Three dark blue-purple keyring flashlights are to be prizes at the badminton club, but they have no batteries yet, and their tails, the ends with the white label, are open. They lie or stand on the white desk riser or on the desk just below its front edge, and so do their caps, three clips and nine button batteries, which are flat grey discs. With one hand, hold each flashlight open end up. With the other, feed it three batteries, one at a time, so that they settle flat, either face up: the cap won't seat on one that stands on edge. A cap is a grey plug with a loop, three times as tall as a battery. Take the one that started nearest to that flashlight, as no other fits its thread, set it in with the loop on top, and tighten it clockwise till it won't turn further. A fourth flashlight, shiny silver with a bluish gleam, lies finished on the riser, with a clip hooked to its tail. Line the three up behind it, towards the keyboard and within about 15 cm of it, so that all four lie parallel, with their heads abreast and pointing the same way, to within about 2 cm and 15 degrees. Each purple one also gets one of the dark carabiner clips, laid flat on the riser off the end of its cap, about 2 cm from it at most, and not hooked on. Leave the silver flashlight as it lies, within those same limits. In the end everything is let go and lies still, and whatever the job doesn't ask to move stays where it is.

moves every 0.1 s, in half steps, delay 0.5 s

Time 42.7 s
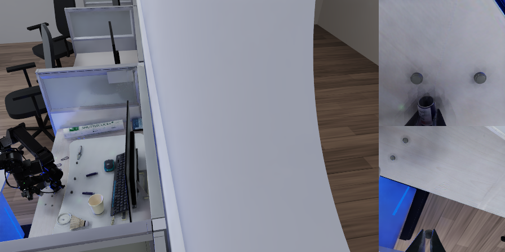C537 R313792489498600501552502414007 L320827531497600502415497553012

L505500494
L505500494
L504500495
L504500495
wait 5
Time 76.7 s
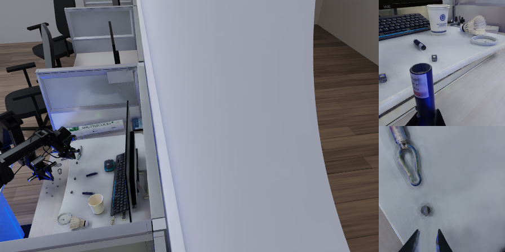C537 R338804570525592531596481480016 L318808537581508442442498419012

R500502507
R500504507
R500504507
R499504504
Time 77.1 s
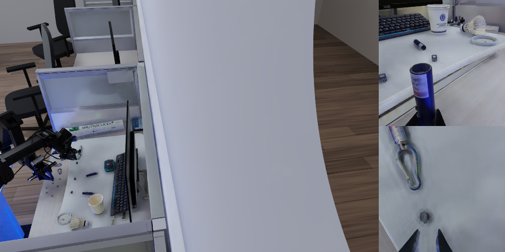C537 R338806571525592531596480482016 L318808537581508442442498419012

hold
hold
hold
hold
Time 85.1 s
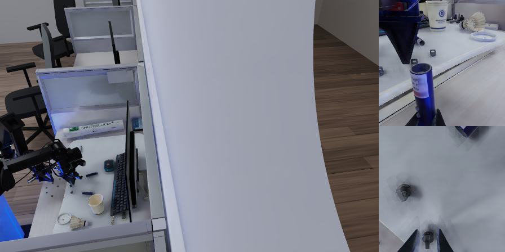C537 R343813530498600501590503456017 L318810537581509442442498419012

R499500494
hold
hold
hold
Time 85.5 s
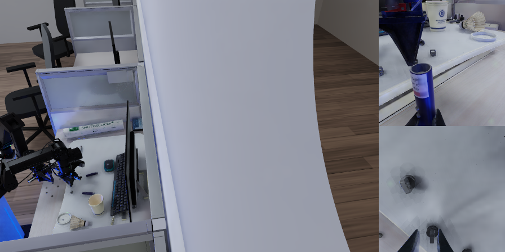C537 R342812529497600500590503456017 L318810537581509442442498419012

hold
R501500498
R501502498
hold
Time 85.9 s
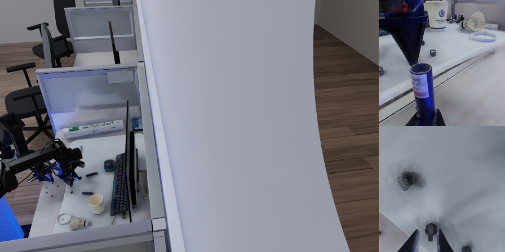C537 R342812528497600499589502455017 L318810537581509442442498419012

hold
R503500500501500498483
R503500500501500498483
R502498501500500500495
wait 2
R497504498
R498490499501500498498
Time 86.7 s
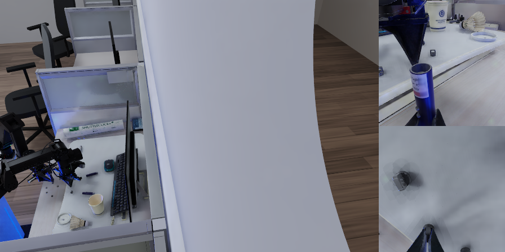C537 R342813528497600498589502455003 L318810537581509442442498419012

R502474501
R491450506505500494498
R477436507505500494498
R448432518
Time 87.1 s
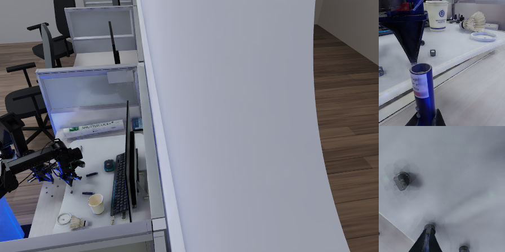C537 R342813528497600498589502455003 L318810537581509442442498419012

R427430527504500495498
R422446526
R440462522
R458474516501502498498
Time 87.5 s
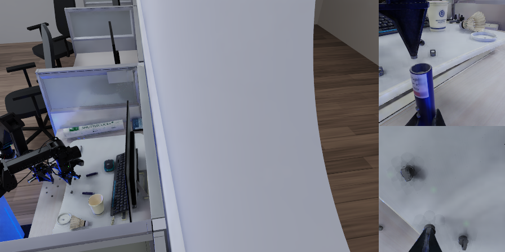C537 R341806529499600500590501455003 L318810537581509442442498419012

R474482511
R476488509499502502498
R474490508
R474492508499502502498
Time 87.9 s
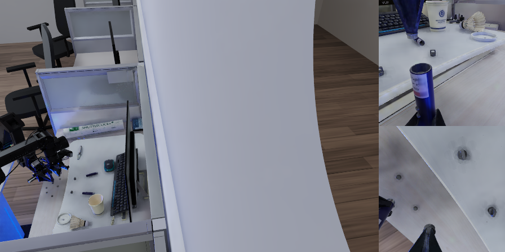C537 R327796533500600501590500457003 L318810537581509442442498419012

R478492506
R485492503499502502498
R488492506
R486494505
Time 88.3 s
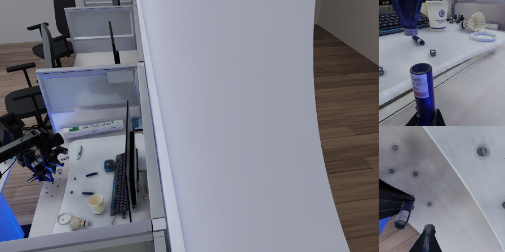C537 R322795535499600500590501456003 L318810537581509442442498419012

R484498505499500502498
R485494506
R491492506
R495492504
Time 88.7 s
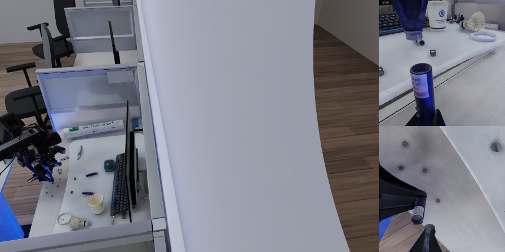C537 R319794536498600499590501456003 L318810537581509442442498419012

R499492502
R499492502
R499492502
R499494502
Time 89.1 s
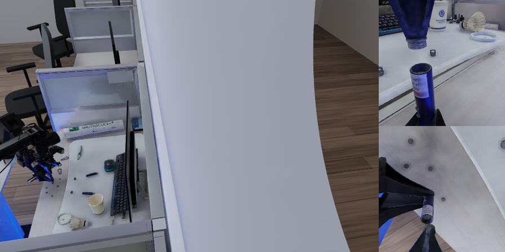C537 R316794537497600498590502456003 L318810537581509442442498419012

R499494502
hold
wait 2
R500506500
R500514500
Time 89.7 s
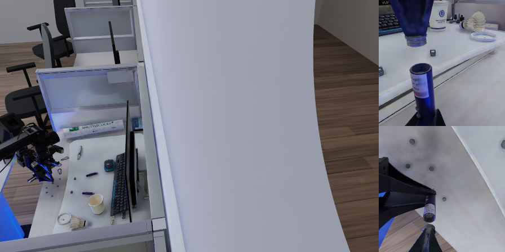C537 R316794537497600499590502456003 L318810537581509442442498419012

R500522500
R502518501
R502518501
R502520501
R502518501
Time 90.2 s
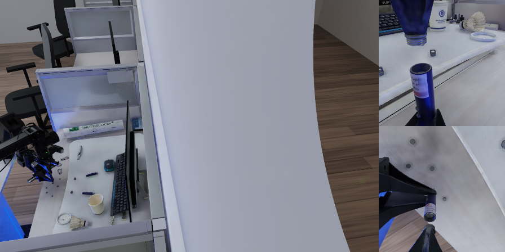C537 R316795536497600498590502456003 L318810537581509442442498419012

R503514500
R503512500500512500498 L503494500
R503510500499522502498 L503492500
R503510500499542502498 L503492500
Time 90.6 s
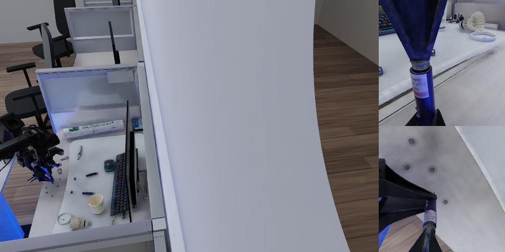C537 R316798536497600499590502456003 L318811537581509442442498419012

R503510500499556502498 L501492498
R503512500499564502498 L501494498
R503512500499566502498 L500494500
R501512498499568502498 L500494500
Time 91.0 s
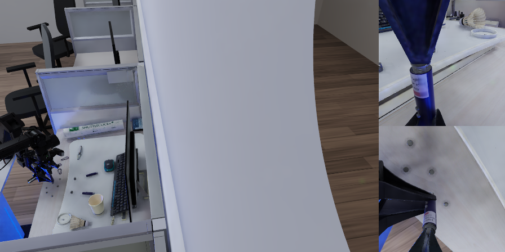C537 R316799537498600499587502450003 L317812537581510442442498419012

R501514498499566502498 L501494498
R502512497496566502498 L501496498
R502512497496566502498 L500496500
R502514497498568503498
